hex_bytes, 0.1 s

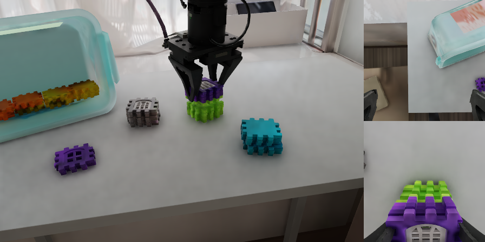R 29 202 445, -3 100 7, 85 -1 53, 46. L -391 -62 338, -7 88 46, 99 1 13, 90. Camera 251, -2 51 86, 100 4 0

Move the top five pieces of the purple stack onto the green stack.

7F880381F8008008009AB800800800800800800000
